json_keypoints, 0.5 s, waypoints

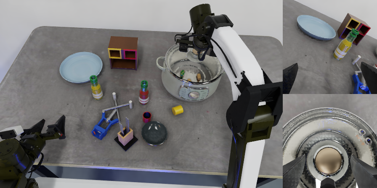R 519 -223 195, 54 -11 -84, -18 -98 1, 66. L 233 275 119, 96 -16 -24, -4 -89 45, 88. Camera -78 -30 726, 58 2 -81, 5 -100 1
{"right": {"points": [455.1, -209.6, 295.0, 527.2, -180.6, 194.1, 511.5, -264.9, 195.1]}, "left": {"points": [118.0, 295.0, 147.4, 230.7, 227.1, 143.1, 235.1, 323.8, 94.7]}}

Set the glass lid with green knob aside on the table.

{"right": {"points": [455.8, -211.4, 290.8, 524.1, -202.1, 190.0, 515.9, -245.6, 190.2]}, "left": {"points": [118.0, 295.0, 147.4, 230.7, 227.1, 143.1, 235.1, 323.8, 94.6]}}
